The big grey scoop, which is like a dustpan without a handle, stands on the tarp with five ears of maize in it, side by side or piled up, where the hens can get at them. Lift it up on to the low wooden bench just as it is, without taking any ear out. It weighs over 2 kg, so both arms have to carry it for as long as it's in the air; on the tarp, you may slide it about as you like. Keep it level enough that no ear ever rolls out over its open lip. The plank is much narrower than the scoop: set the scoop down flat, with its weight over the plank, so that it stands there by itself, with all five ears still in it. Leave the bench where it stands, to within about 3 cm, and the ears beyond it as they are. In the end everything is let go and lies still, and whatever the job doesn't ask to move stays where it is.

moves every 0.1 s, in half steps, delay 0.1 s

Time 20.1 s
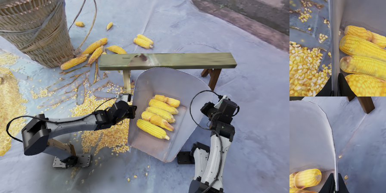C556 R592674363506554584582546465004 L494691366553553566583452471005

R474262527540508486497 L445256553540492488497
R470266528542508487497 L441258554540492488497
R468266527545508491497 L440258555542492487497
R467276523546506493497 L439268553542494487497
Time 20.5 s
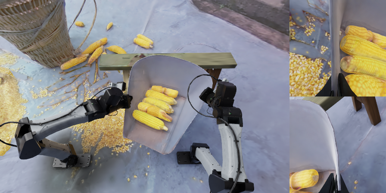C556 R585656370508556582584540464004 L487673371552553567583451475005

R470288518544506495497 L441278550543496489497
R476308512542506495497 L445296545543498489497
R479324507540506496497 L452312539541498490497
R488342503540506496497 L461330535539500490497
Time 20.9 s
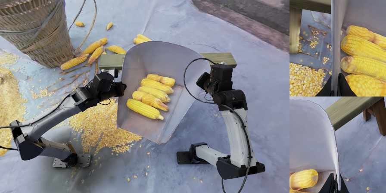C556 R578640376508553584585540466004 L480658378551552569583450476005

R496356499538506496497 L467340531539500490497
R504374491538506496497 L475360525539498490497
R510386483536506497497 L481372515537498491497
R513394478536506497497 L484380510537498491497
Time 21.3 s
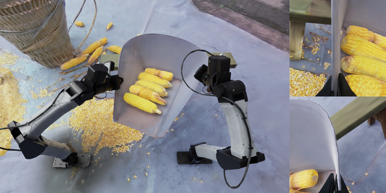C556 R576634379509553585585540466004 L478653381551551569583450475005

R513396478536506497497 L484380510537498491497
R512398481536504497497 L482382511537498491497
R512398481536504497497 L484382510537498491497
R512398481536504497497 L482382511537498491497
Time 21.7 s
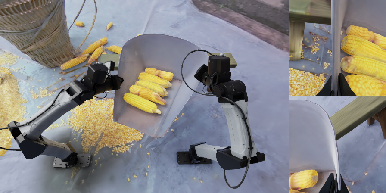C556 R576634379509553585585540466004 L478653381551551569583450475005

R512398481536504497497 L482380511537498491497
R514404480532504498497 L484388508535498491497
R514420480527504499497 L485398506531498492497
R512440481521502501497 L483412504527498493497
